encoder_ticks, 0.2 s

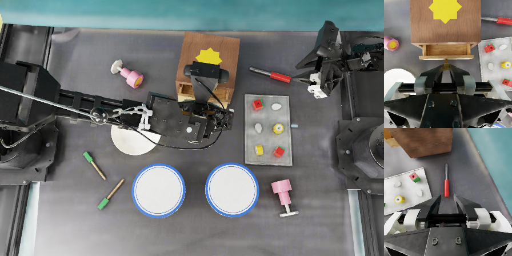R joints -68 -10 63 74 30 -113, 216 -275 56, 20 61 -77, 95 -32 0, 32. L joints -2 28 -5 33 67 -97, 95 -11 72, 50 -6 -87, -12 -99 -1, 11. Camera -173 1 787, 29 1 -96, 3 -100 -1
1279,1930,2760,2891,2393,762,32,2027,2365,1994,2418,2816,942,11

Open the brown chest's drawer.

1279,1930,2760,2891,2393,762,32,1977,2355,2006,2410,2834,906,0
